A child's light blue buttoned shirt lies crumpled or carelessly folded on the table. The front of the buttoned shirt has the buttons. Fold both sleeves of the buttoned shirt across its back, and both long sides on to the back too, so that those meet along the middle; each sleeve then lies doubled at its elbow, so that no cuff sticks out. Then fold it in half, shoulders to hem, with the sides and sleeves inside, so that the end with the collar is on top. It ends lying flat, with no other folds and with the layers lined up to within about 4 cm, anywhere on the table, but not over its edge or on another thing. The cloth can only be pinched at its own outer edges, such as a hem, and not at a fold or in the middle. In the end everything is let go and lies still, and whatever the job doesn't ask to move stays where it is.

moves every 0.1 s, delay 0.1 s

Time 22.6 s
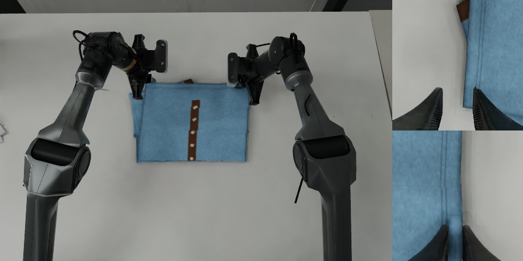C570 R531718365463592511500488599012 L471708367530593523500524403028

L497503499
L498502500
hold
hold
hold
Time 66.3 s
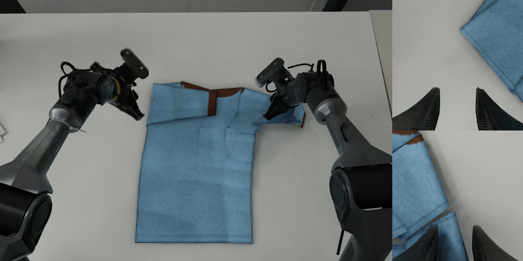C570 R560709349494594532577484561030 L457696346509591541571523433033

R541498482505542513500 L481492476502469486500
R538500481505539512500 L484494480502474488500
R530502483504532510500 L488496487502482491500
R525504484503527509500 L491498492501487494500
R517509485500519507500 L493499497501493497500
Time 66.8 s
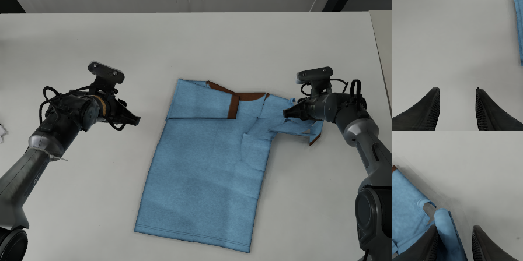C570 R577706342500590543599495509030 L452692337508589545594509467033

R511512486498513505500 L495500499501496499500
R504513488496507504500 L495501500
R500514489496504503500 L496501501
R498514490496502502500 L496501501
R496514491495502502500 L497501501
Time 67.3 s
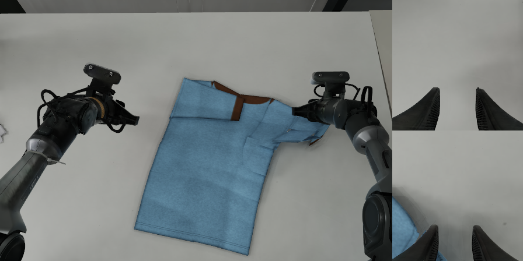C570 R580705340502589545600498499030 L451692336507589546595508469033

R496514491495502502500 L497501501
R496514491495502502500 L498501500
R496513492496501502500 L499500500
R496513492496501502500
R497512492496501501500
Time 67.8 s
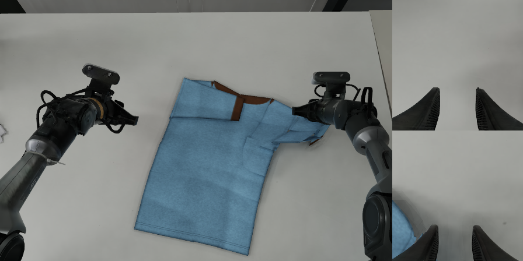C570 R580705340502589546600498498030 L451692336507588546595509470033

R496512492496500501500
R497512492495500501500
R497512492495500501500
R497512492495500501500
R497512492495500501500
R497512492495500501500
R497512492496500501500
R498511492496500501500
R498510493496501501500
R498509494496500501500
R498510494496501501500
R498510493496500501500
R498511493496500501500
R498511492496500501500
R498510493496500501500
R498510493496500501500
R498510494496500501500
R498510493496500501500
R498510493496500501500
R498511493496500501500
R498511493496500501500
R498507494497500501500
R498502496
R498491498498500501500
R498481500499500501500
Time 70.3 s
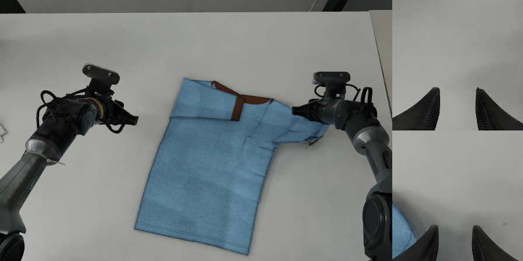C570 R580705340502589545600499498030 L451692336507588546595509470033

R497470500496500501500
R496460503495501501500
R495453503493501500500
R495450503493501499500
R497455501494501498500
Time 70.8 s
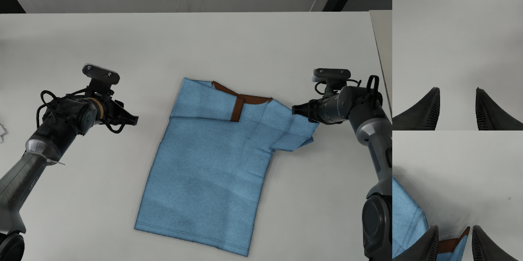C570 R577699334499597526600502495030 L451692336507588546595509470033

R499462500495501497500
R500469503498500497500
R502474506501500498500
R502479510504500498500
R503481513506499498500
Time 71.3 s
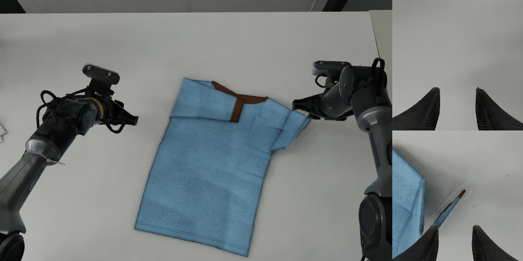C570 R576693330500599512600501493030 L451692336507588546595509470033

R503482515508499498500
R503482515509499498500
R503482515509499498500
R503482515508499498500
R502483514508499498500
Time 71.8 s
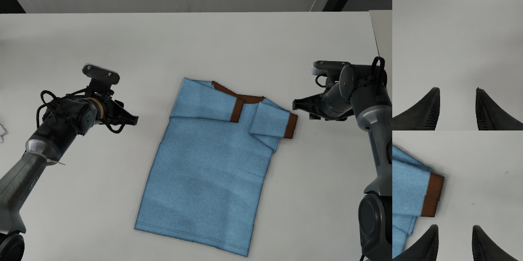C570 R576692331501599513600500493030 L451692336507588546595509470033

R501486511507499499500
R500491506504499500500
R500496503
hold
hold
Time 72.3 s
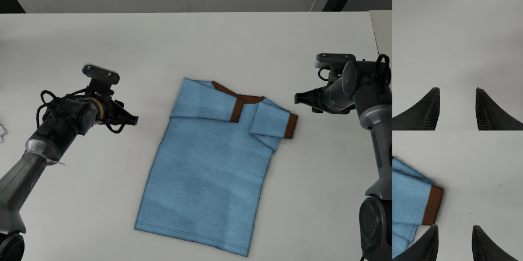C570 R577688334502598519600499494030 L451692336507588546595509470033

hold
R499505500501502499500 L504500506500504501500
R498511500503505498500 L509500512500508503500
R494524498506510498500 L522501527501520508500
R490536495508514497500 L534506537500529512500
R485540492510515498500 L545511541500537515500
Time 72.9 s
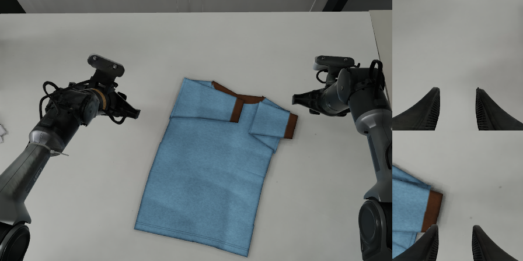C570 R575694333506597524599497485030 L454690346508587549588516456033

R483538490511514500500 L552515540500542516500
R483531490511510502500 L555519535501544516495
R485524491509508503500 L555522530501545515495
R489517493506505502500 L555526523502545515495
R492511494504504502500 L555528518502545514500
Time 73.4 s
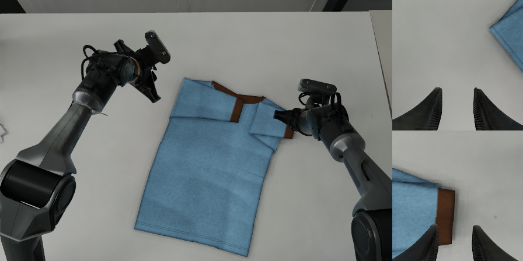C570 R569706330510593536596501472030 L474696364517588545544534417028

R496507495502502501500 L551530511503543513500
R498505495 L548530506503540512500
R499504496 L540527500502534509500
R500504496 L533523497502529507500
R500504496 L524518494500521505500
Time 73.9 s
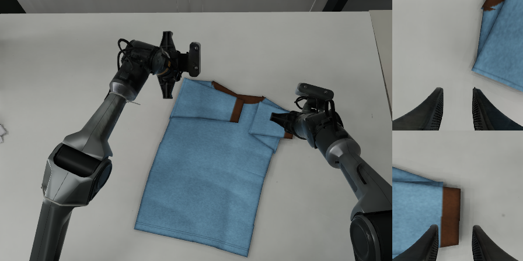C570 R567707330509592538595503470030 L489705370525588540496543410027

R500504496 L518514493500515503500
R500503496 L512510492499509502500
R500502497 L509507493498505501500
L508506494498503500500
L507506493497502500500
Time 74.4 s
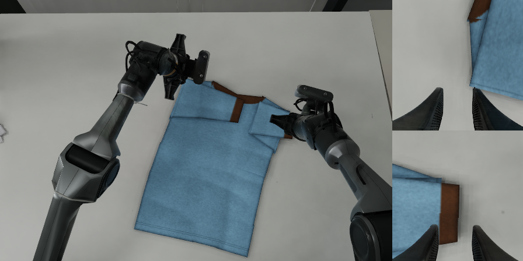C570 R568708328510592537595502470030 L493708370527588539481544412027

L506507493497502500500
L506507493497502500500
L505506494498502500500
L504503496
L502502498
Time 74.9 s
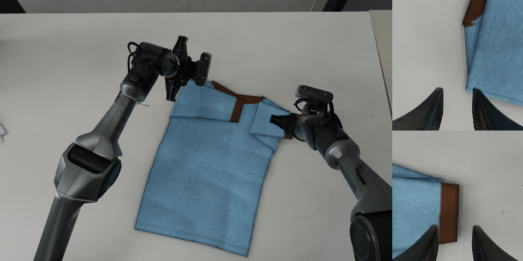C570 R568708328510592537595502470030 L495709369528589537480543412027

hold
hold
hold
R499508501500501500500 L501508501500504500500
R497516502500503501500 L503515502501508500500
R497524502499503500500 L504522503501508500494
